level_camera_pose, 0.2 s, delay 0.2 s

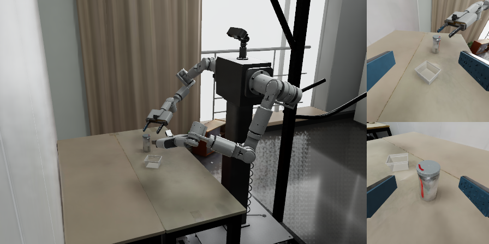R -213 785 1983, -36 41 -84, -92 1 40, 94. L -117 700 1622, -50 31 81, 85 0 53, 94. Camera 908, 0 34 94, 100 0 0
R447696746464541416408501540094 L471675656450531581585500553094

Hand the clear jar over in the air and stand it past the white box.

R447696747464541416408501540094
